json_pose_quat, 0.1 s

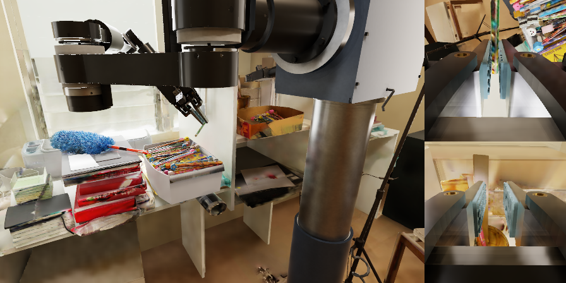R 656 -288 409, 95 -21 -22, -21 -98 1, 17. L 410 147 307, -33 -52 -79, 56 57 -61, 6. Camera -302 599 517, 78 -54 -33, -57 -82 0
{"right": {"position": [0.656, -0.288, 0.409], "rotation": [0.071, 0.776, -0.078, 0.622], "gripper": 0.017}, "left": {"position": [0.410, 0.147, 0.307], "rotation": [0.063, -0.338, -0.883, 0.320], "gripper": 0.006}}

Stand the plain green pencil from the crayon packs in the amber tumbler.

{"right": {"rotation": [0.072, 0.776, -0.078, 0.622]}, "left": {"position": [0.403, 0.153, 0.335], "rotation": [0.085, -0.278, -0.886, 0.361], "gripper": 0.002}}
